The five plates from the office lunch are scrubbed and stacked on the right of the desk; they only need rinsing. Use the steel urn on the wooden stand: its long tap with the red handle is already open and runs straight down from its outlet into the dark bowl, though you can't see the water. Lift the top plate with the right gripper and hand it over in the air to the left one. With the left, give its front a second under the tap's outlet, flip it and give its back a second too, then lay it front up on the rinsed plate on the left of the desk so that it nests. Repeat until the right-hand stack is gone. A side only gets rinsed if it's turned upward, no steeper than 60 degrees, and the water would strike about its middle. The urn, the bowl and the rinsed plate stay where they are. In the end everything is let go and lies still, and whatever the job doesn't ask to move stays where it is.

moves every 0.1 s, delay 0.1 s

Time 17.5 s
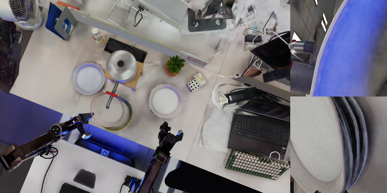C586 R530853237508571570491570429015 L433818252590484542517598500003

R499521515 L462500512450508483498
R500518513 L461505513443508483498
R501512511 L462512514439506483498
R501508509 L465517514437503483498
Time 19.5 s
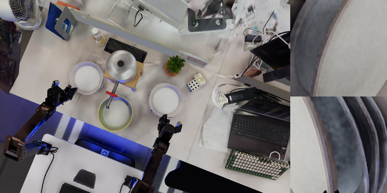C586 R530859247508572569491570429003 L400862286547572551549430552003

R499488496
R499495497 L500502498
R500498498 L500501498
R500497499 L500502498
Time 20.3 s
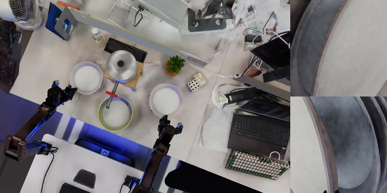C586 R530854246508572569491569428003 L400863286547572551549430552003

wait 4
L500501500
L500502499
L500504499
L500506499
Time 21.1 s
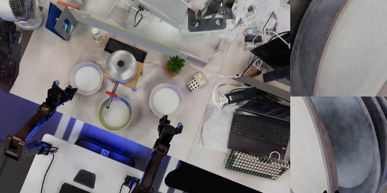C586 R530854246508572569491569428003 L400864285547572551549431552003

L500507501
L500508501
L500507501
L501507501
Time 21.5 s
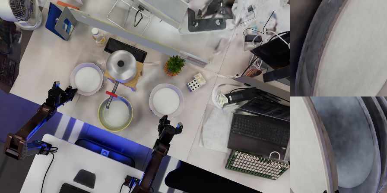C586 R530854246508572569491569428003 L399867285548572551549430552003

L501508501
L501508502
L500508502
L500508501
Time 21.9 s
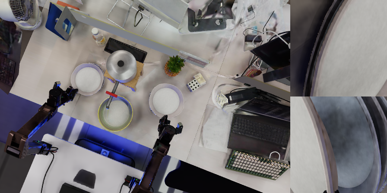C586 R530854246508572569491569428003 L400869285548572551549430552003

L501508501
L500509500
L499511499
L498513497
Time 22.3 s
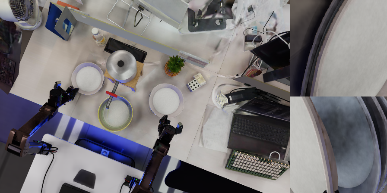C586 R530854246508572569491569428003 L400870287549570553549428550003

L500500500500500500498
L500500500500500500498
L499502499
hold
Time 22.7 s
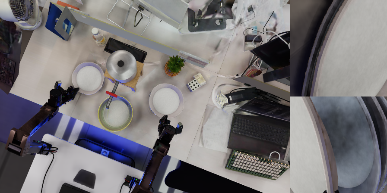C586 R530854246508572569491569428003 L401870287549569553548427549003

hold
L500499500499500500514
L501497500499500500510
R496498497500499500499 L499495498499500500506
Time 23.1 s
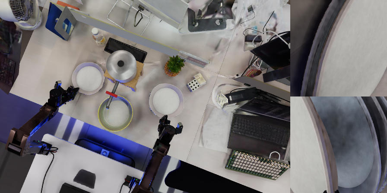C586 R530854246508572569491569428003 L401869287550568553548427548013

R492497495 L495496495
R474492483500495500499 L490488489
R459490472499492500499 L485484483
R448486465499490501499 L494479476499502501500
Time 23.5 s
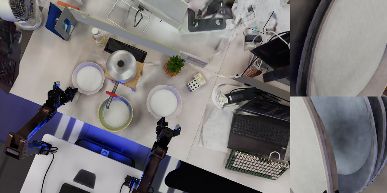C586 R524851242506571570494570429003 L399865285551568553548426548013

R443485463499489501499 L505479470498505502500
R441485461498489501499 L519474460497508502500
R442486460498489501499 L526471452497510502500
R443487460497490500499 L530467449497511502500
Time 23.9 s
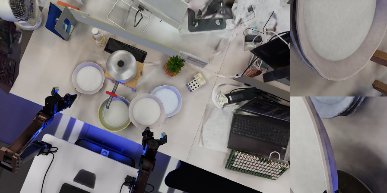C586 R502842228494570571506572431003 L403854272555568549552426543013

R444488460497491500499 L530466450497510502500
R448489462497492500499 L529466450497510503505
R453491465497493500499 L529467450497509503505
R470496476497497500499 L528467450497509503510
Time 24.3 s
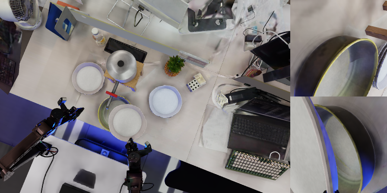C586 R476834212482570569518572433003 L419837250563568536560427532017

R486498487497500500499 L528467451497509503507
R498501496498502499499 L528467452498509503510
R501502499 L528467453498509503507
R502502501 L523474460498507504505
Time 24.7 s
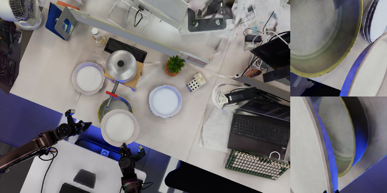C586 R472833208480571568519571432003 L431824232567569526565428524028

R502502501 L518479468499505504500
R502502501 L509491483499502503500
R502502501 L502498495
L498502501
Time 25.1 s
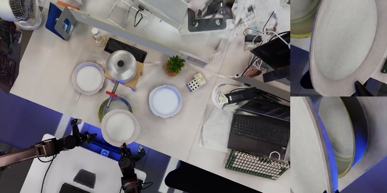C586 R473833208481571568519570432003 L438816221568570519568429519031

L499501502
L499501503
L499501503
L498501503
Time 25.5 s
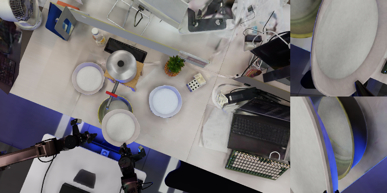C586 R473833209482571568519570431003 L438816221568571519568429519031

L498501502
L499501501
hold
hold
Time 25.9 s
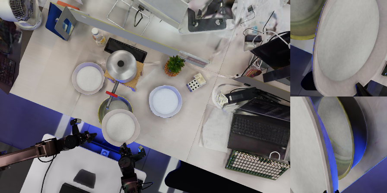C586 R473833209482571568519570431003 L437816221567571520568430520031

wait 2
L502503501
L503506501
L511518502
L519528503
L524533504
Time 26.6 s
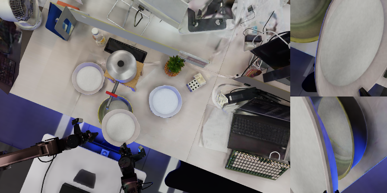C586 R473833209482571568519570431003 L439821222566572520569431521031

L526530505
L520518504
L512508503
L506501501
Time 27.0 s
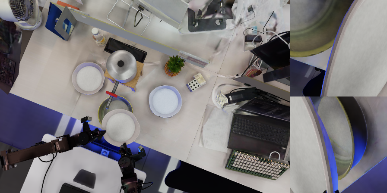C586 R473833209482571568519570431003 L447831224566572520569431521031

L502501500
hold
hold
L501501500500500500469
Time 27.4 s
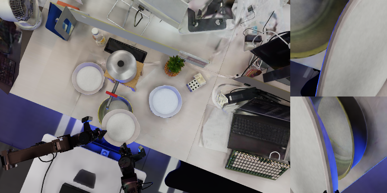C586 R473833209482571568519570431003 L448832224566572520569431521031

L502501500500500500469
L501501500500500500483
hold
hold
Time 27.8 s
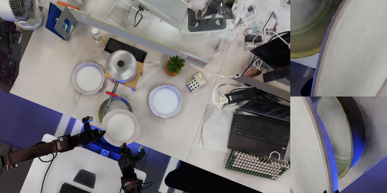C586 R473834208482572567520570431003 L448832224567572520569431520003

hold
R499499500501500500520
R499499500501500500520
R500500500500500500513
R501502499
R500502499
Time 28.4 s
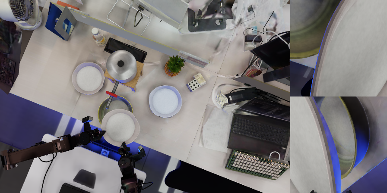C586 R473833209481571568519571432021 L448832224566572520569431521003

R500502499
R500502499
R501499496
R502496494
R507489489500501500500 L498500504501500499498
R513485486 L496500509501499498498
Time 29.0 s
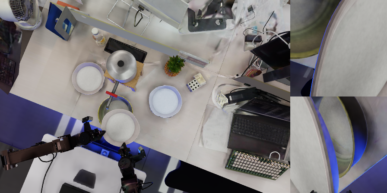C586 R474831207482571568518571432021 L448833224566572520569431521003

R528498498499504500500 L486500526502496494498
R539512512498506500500 L478500541504494490498
R547523524499507500500 L474500550505493488498
R550526532501507500500 L476499549506494487498
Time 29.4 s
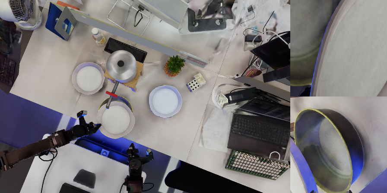C586 R487832208489572568511569429021 L440835235568568527563427525003

R551527536503507500500 L486496533505497490498
R552526537503508499500 L495494517504500493498
R553525537503508499500 L502493505502502496498
R554525537503509499500 L502494501501502498498
